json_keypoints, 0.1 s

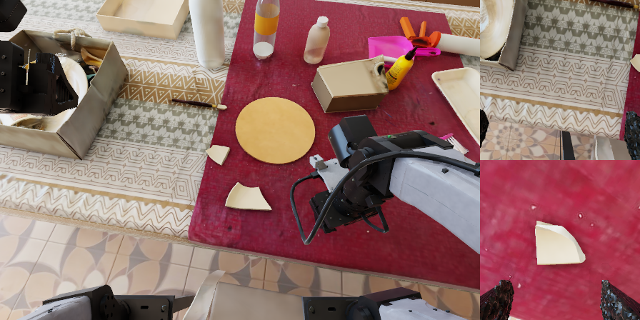R 186 -195 32, -6 -1 -100, 33 -94 -1, 61. L 273 271 293, 44 -1 -90, -2 -100 0, 94. Camera 54 3 551, 46 -1 -89, 1 -100 1
{"right": {"points": [193.4, -193.8, 152.2, 172.7, -156.6, 32.8, 199.5, -233.3, 31.9]}, "left": {"points": [220.7, 272.0, 400.9, 272.3, 213.7, 293.3, 274.5, 327.6, 292.9]}}

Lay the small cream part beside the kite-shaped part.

{"right": {"points": [195.5, -193.2, 155.2, 182.4, -154.7, 35.2, 207.0, -231.5, 35.1]}}
